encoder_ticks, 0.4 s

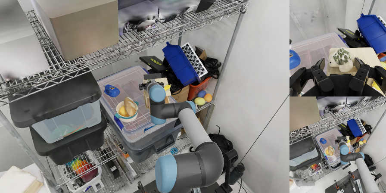R joints -201 -80 101 -165 -90 0, 702 -124 387, 76 -29 -58, -36 -93 1, 75. Camera -99 352 1318, 58 -32 -74, -48 -88 1
-237,1138,3195,169,1022,2046,75

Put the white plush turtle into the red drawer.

-238,1149,3190,157,1021,2051,35
